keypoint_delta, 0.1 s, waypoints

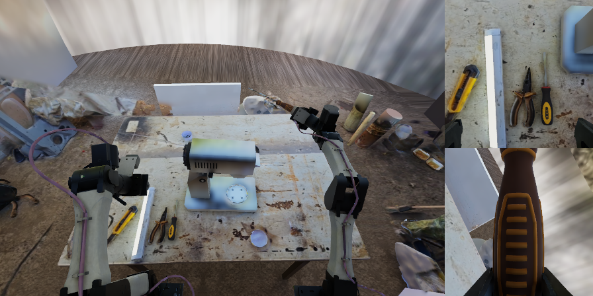R 339 618 780, -47 12 87, 44 -83 35, 28. L -306 611 368, 0 89 46, 100 -1 1, 75. Camera 924, -1 75 66, 100 1 0

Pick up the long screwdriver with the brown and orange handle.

R474471483488478493472536481 L500500500496500500505500500
